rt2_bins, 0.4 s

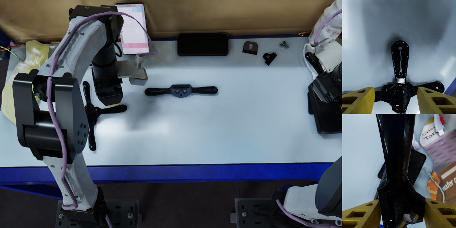R 290 -357 132, 18 -15 -97, 45 -87 22, 41. L 306 195 76, -26 7 -96, -93 -27 23, 43. Camera -17 8 838, 33 3 -94, -1 -100 -4

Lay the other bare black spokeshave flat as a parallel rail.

0 128 128 128 128 128 128 255 128 128 129 127 128 128 137
